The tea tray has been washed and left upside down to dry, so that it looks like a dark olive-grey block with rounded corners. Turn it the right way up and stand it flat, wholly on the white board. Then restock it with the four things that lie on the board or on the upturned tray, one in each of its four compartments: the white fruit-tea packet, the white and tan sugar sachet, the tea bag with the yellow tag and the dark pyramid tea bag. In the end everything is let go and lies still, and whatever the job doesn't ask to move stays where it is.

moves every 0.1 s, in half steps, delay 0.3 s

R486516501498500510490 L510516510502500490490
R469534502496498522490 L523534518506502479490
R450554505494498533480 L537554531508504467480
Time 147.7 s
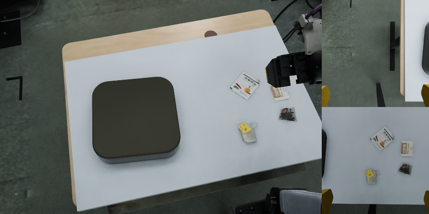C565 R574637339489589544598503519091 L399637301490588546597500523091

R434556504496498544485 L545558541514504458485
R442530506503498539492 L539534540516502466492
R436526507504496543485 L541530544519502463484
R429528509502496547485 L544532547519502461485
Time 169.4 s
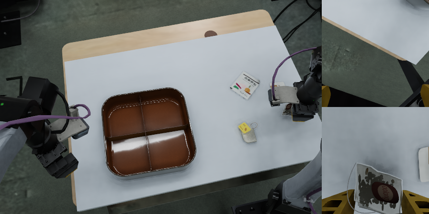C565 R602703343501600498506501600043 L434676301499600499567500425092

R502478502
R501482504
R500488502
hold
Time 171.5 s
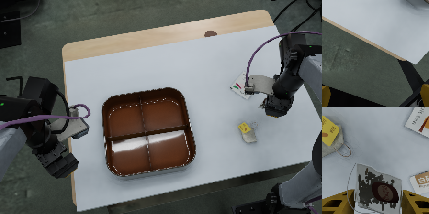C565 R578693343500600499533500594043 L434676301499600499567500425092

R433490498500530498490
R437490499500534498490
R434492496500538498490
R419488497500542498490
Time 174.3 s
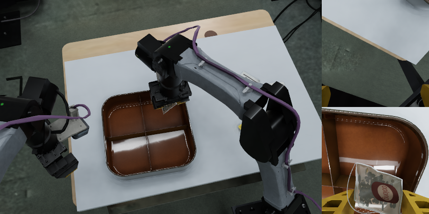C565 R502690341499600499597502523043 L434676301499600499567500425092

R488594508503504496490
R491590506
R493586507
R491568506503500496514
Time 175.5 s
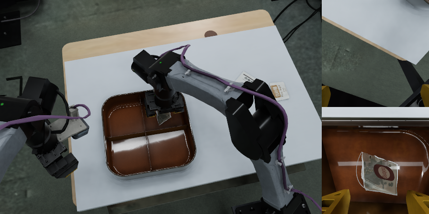C565 R501702341498600499598502518056 L434676301499600499567500425092

R558434505498502491500
R584462505498500491500
R599478516499500494500
R600494518501496494500
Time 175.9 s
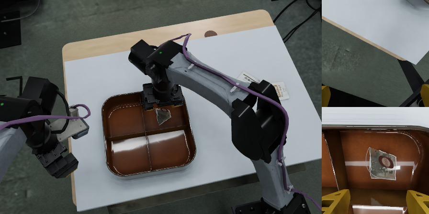C565 R502691342498600499598502517056 L434676301499600499567500425092

R574506509499494494500
R567510512501492496500
R570512515503490496500
R584510517503490496500
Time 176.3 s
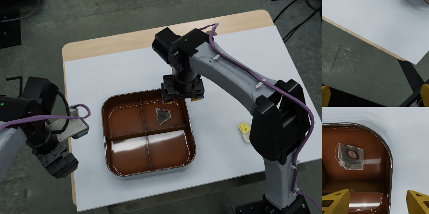C565 R517687346499600498599501513056 L434676301499600499567500425092

R567504524506492499500
R564504528508492499508
R564508526508490499508
R577512526506490499505
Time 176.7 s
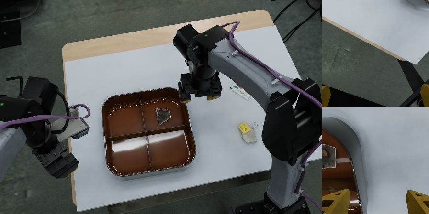C565 R531687348500600496599501512057 L434676301499600499567500425092

R565510524506492499500
R566508526506492499505
R569508525507490497505
R579510527507490497500
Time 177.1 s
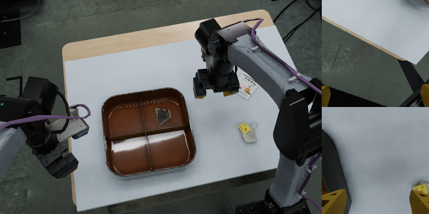C565 R541687350499600496599501512063 L434676301499600499567500425092

R567510522507490497500
R567510522507490497500
R569510523507490497500
R580510527507490497500
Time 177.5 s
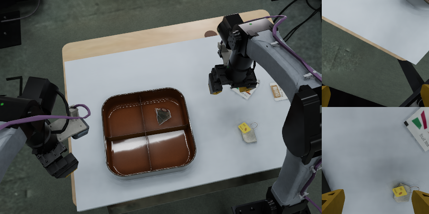C565 R553687354499600496599502511067 L434676301499600499567500425092

R567510522507492497500
R569508523505490497508
R570508527505490495508
R580508531505490495505
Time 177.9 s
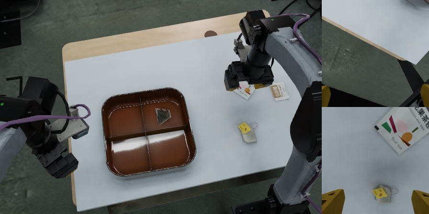C565 R566687356498600497599502510069 L434676301499600499567500425092

R568510529505492495500
R570514529503490496505
R572522527499490496500
R583524534497490495500
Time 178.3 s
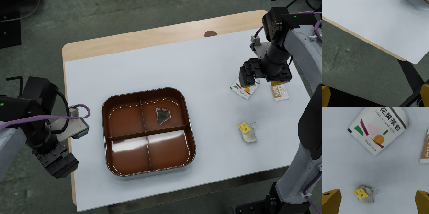C565 R576685359498600499599502510075 L434676301499600499567500425092

R571526523495492495500
R564544518493490495500
R557558512493490495500
R556566516493490495500
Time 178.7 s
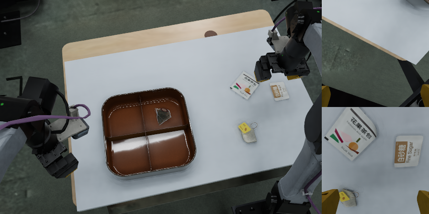C565 R588685363498600502600502510079 L434676301499600499567500425092

R547560519497492495500
R533560520499492496500
R517560519501492494500
R509564516499492494500
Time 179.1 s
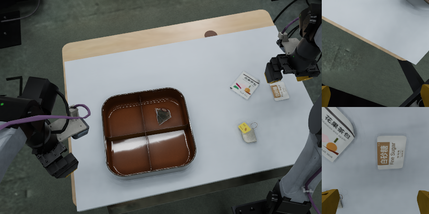C565 R596690363498600499599502511079 L434676301499600499567500425092

R506570509497494495500
R507568507497494495500
R507564507497494495500
R507560507497494495500
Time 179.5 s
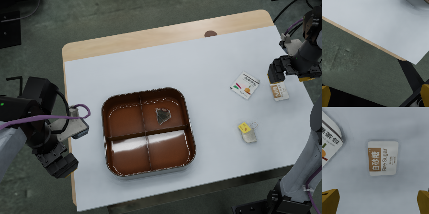C565 R597693365498600500599502512079 L434676301499600499567500425092

R507560505497496495500
R506562503495496495500
R506556501495496495500
R506550503495496495500
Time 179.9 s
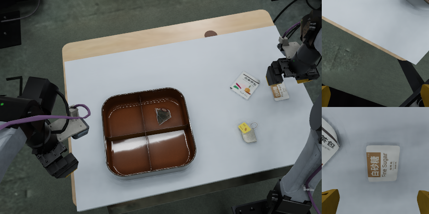C565 R597696365498600501599502513079 L434676301499600499567500425092

R506544503495496495500
R506544501494496497500
R504544501494496497500
R506542501495496495500
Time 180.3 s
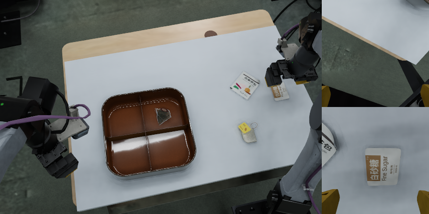C565 R597698365498600501599502513079 L434676301499600499567500425092

R504536499494496497500
R504522499
R504506501
hold
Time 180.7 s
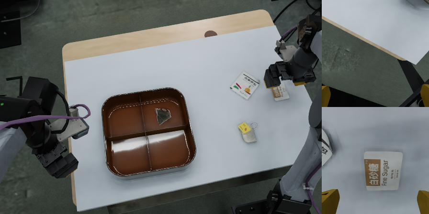C565 R597703365498600499599502514079 L434676301499600499567500425092

hold
hold
hold
hold
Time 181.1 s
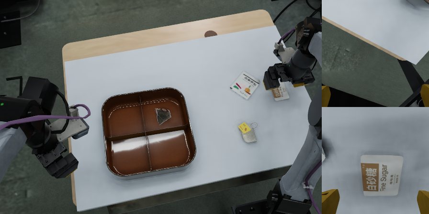C565 R598703366499600499599501514079 L434676301499600499567500425092

R500504498
R501510496
R503518496
R504522499
R506522501
R508522501
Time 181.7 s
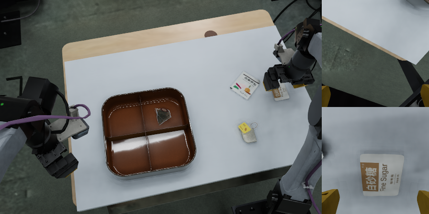C565 R598705365499600498599501515079 L434676301499600499567500425092

R508522503
R508524503
R505522505
R506522503
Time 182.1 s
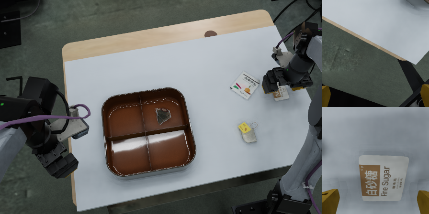C565 R598707364499600498599501515079 L434676301499600499567500425092

R506520503
R504520503
R504520501
R504522501
